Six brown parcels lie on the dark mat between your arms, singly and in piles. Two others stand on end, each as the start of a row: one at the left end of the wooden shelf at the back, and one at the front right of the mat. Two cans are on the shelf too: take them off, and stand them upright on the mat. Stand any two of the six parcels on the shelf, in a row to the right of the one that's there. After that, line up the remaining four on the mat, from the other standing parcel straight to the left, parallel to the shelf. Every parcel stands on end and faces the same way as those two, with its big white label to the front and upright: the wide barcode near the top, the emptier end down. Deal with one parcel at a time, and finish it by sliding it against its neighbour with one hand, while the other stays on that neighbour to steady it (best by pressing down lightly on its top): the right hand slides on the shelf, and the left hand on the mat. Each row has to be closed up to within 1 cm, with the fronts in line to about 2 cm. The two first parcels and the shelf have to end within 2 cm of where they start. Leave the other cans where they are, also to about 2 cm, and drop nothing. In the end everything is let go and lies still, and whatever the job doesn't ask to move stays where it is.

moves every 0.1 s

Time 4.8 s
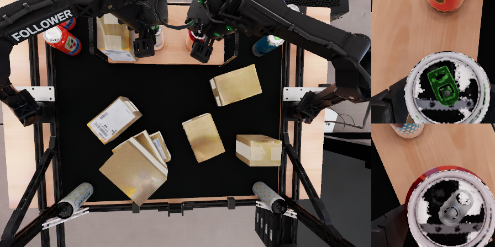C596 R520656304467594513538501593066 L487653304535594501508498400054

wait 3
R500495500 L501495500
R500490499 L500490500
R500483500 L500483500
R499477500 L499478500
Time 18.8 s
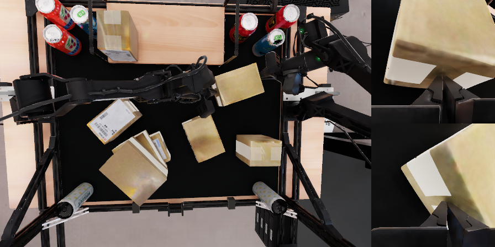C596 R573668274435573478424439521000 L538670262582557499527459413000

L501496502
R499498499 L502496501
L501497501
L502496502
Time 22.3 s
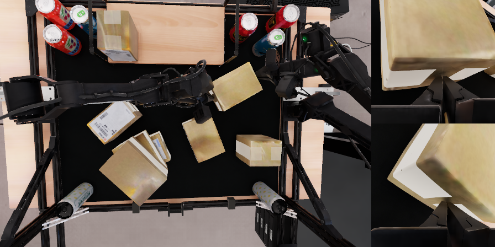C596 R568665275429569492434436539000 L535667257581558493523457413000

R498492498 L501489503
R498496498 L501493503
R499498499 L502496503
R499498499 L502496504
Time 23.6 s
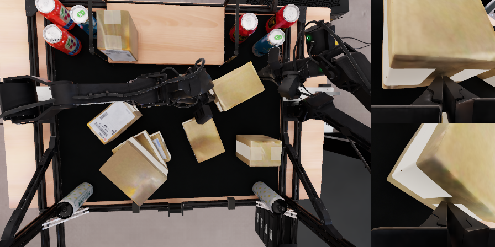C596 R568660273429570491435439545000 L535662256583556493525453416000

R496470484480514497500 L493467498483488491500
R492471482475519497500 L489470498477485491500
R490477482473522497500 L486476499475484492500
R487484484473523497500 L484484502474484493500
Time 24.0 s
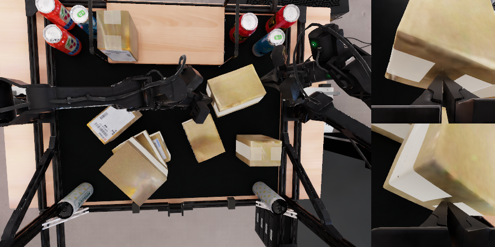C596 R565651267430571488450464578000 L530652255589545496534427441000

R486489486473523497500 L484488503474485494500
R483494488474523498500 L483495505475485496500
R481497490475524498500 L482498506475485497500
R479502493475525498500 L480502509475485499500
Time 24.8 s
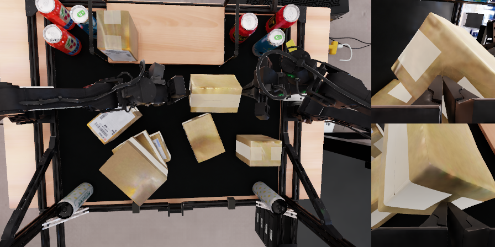C596 R549655261427568492520531593000 L513656262588546513543412521000

R469518503473530502500 L475518517474477503500
R468522505474530503500 L476522518475475503500
R468523507476530504500 L477525519475474504500
R475523507482523504500 L484524515481479502500
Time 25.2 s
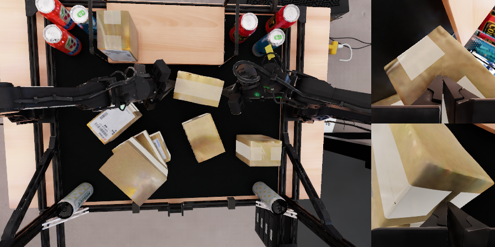C596 R538665262425566501552558562000 L502666270577557527532428562000

R481521506487517504500 L490522510487484501500
R489517504494508503500 L496517504494493500500
R493511502498503502500 L499512501497498499500
R496508502 L502508499
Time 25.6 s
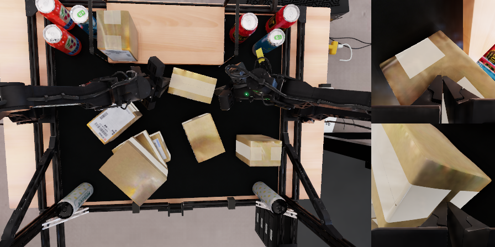C596 R535673263424565504558564551000 L499673272573560532525433570000

R496505501 L502506498
R497502501 L502503497
R497499501 L503500497
R497498500 L503499496
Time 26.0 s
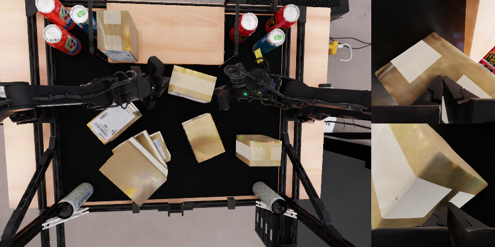C596 R534674263424565505558564551000 L499674273574559532523433570000

R497497501 L503498496
R498497500 L502499496
R497496501 L502499495
R497497501 L503499495
R497497501 L502500496
R497497500 L503499496
R498497500 L502499496
R498497501 L503498496
R498497501 L503499496
R497497501 L502499496
R503499499 L497501498
R509501497 L491503501
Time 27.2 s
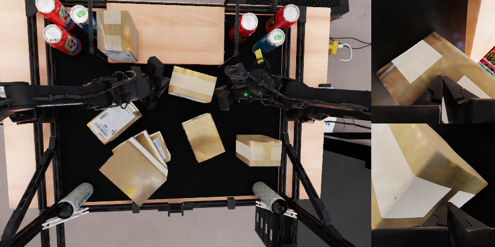C596 R535674263424564505557564551000 L499674272575559530524433570000

R511503496501498498500 L488502505502498502500
R510505496502497493500 L489498511505494504500
R511499496504493485500 L488489518514489510500
R513494496505490480500 L487482521520487516500
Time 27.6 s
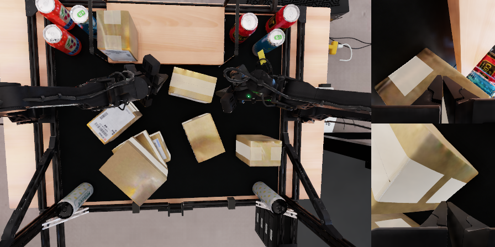C596 R540675261433574502561554558000 L494672277565561544525427564000

R514484499506488478500 L490475516524492521500
R511475503507489480500 L492474511524497524500
R503461511507490483500 L497473501523507528500
R497454517507491484500 L501473493521514532500
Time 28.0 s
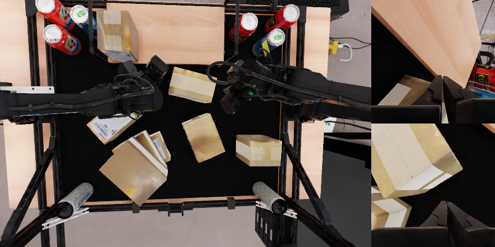C596 R543663264455589501563531571000 L492661280545563564553424538000

R487452523506491488500 L505479484517520535500
R479455525504490491500 L508483478514523535500
R470466525501487495500 L510488474510523531500
R465476521499484496500 L511491472507522528500
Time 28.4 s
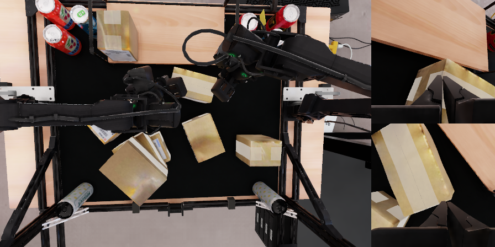C596 R533648274466594498553521582000 L496655271534571562589454504000

R461490520493484498500 L512496470505520524500
R459499519489486499500 L514498468503517520500
R466509516482493499500 L517502471501513514500
R473514514479498498500 L518503473500509510500
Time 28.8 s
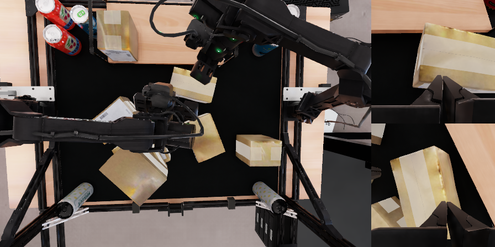C596 R518649281469592476542536583000 L502655259529577557596477483000

R485520511474508493500 L518506477500505507500
R494523508470514488500 L518506479499503504500
R503523504470520483500 L516506482
R509520500472522480500 L513506485500501502500
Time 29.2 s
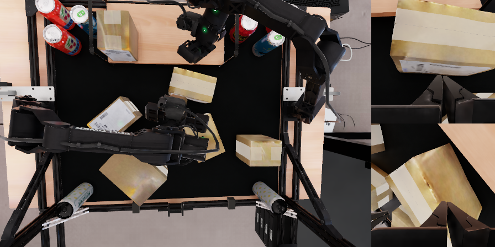C596 R517658283477582447566553554000 L509657251527579555596482479000

R509514498480516483500 L508504490
R506508498487510489500 L504503494
R503503499495504495500 L502501497
hold
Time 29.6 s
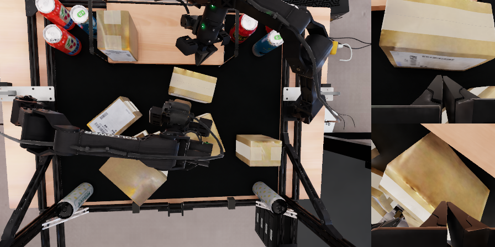C596 R519661283481576438579550536000 L511658249526579556596484478000

hold
hold
hold
R498502507502499504500 L500501500498500500500
R497505514504498507500 L501501501497500500500
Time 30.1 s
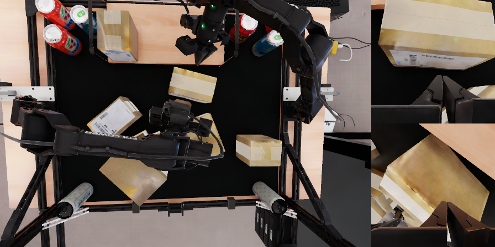C596 R519662284479576439577551537000 L511659249526580555596483478000

R499513514506498507500 L499511497494498499500
R501517508506497506500 L497521496492496499500
R502523495501497501500 L500531504498494499500
R500524486497498497500 L505536511504493498500
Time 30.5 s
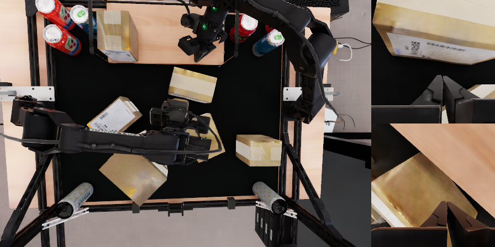C596 R519669286477578441573554543000 L511668249524582552597481485000

R500519483496498496500 L506530513506494499500
R500512488497499498500 L505518510504497499500
R499505489 L504507510
R497501487 L503502513
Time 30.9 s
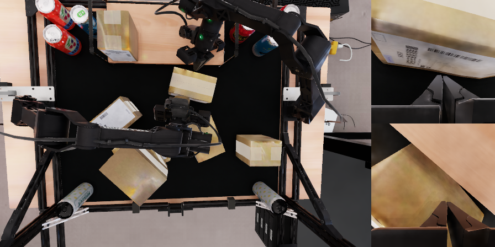C596 R519673281480576438574553542000 L513674253523579557597480488000

R497500489 L502500512
R498500491 L501500509
R499499494 L500499507
R499499496 L500499506
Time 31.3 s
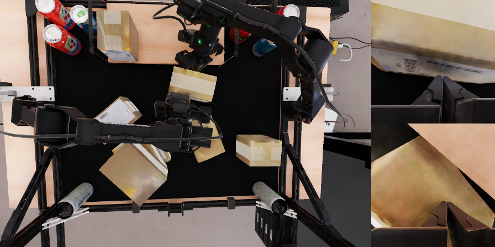C596 R518673278480577439574553542000 L513675256524579556597480487000

R499499495 L500498508
R499499495 L500498508
R500495495 L499495507
R500493496 L499492505
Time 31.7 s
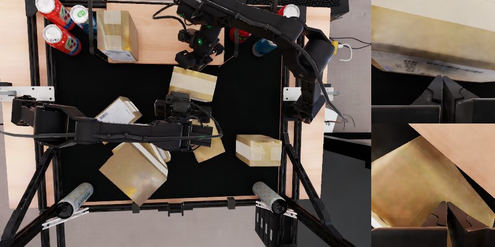C596 R518673278480578440574552543000 L513674256524580555597480487000

R499483496 L500482506
R499474496 L499474507
R499476496 L498476506
R498482497 L498481507
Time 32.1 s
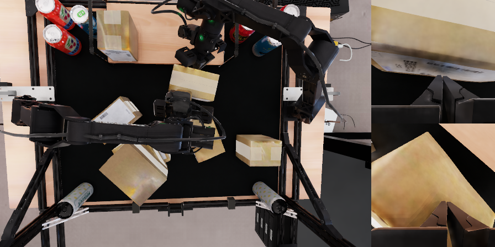C596 R518665278480578440574552543000 L513666256524580555597480487000

R499492496 L499490507
R499497496 L500495507
R499499496 L500498506
R499499496 L500498506
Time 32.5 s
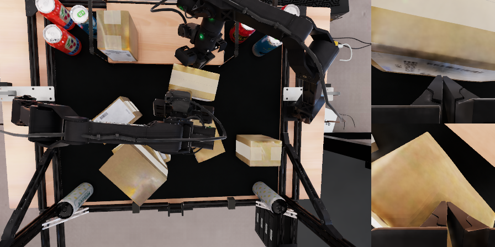C596 R518663278480578440574552543000 L513665256524580555597480487000

R499499496 L499498506
R499499497 L500498506
R499499496 L500499506
R499499496 L500498506
R499493497498499502500 L499492507503501502500
R498487499498498504500 L497486508505502503500
R493478504498495514500 L493478513512509511500
